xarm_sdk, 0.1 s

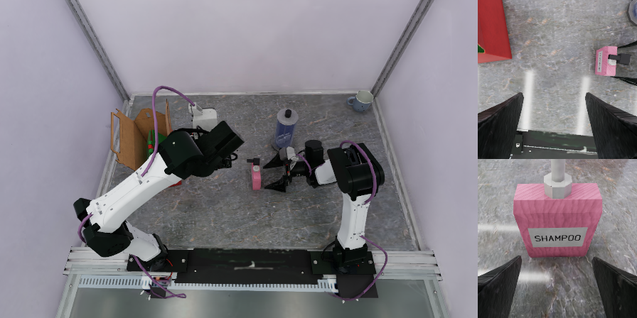R 302 -68 39, -5 99 -10, 100 5 -4, 82. L 235 110 302, 71 8 -70, 10 -100 -2, 71. Camera -153 -5 970, 50 4 -87, 2 -100 -4
right.set_servo_cartesian([302.2, -68.1, 38.5, -157.2, -83.9, 70.1])
right.set_gripper_position(811)
left.set_servo_cartesian([235.1, 109.9, 301.9, -178.7, -45.5, 4.6])
left.set_gripper_position(697)

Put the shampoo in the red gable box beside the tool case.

right.set_servo_cartesian([303.3, -63.4, 42.3, -170.6, -84.7, 84.0])
right.set_gripper_position(822)
left.set_servo_cartesian([243.4, 71.0, 292.1, -178.7, -45.9, 5.6])
left.set_gripper_position(703)
